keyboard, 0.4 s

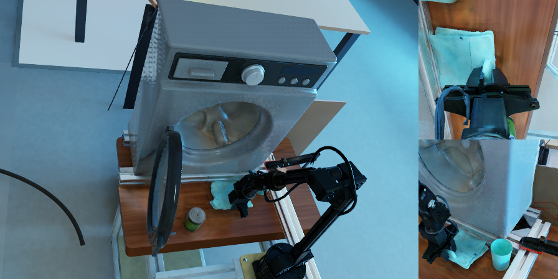R 361 883 501, -3 99 13, 24 13 -96, 11. Camera 918, 24 75 61, 95 -31 0

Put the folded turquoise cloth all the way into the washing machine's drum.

> d1 r1 x11
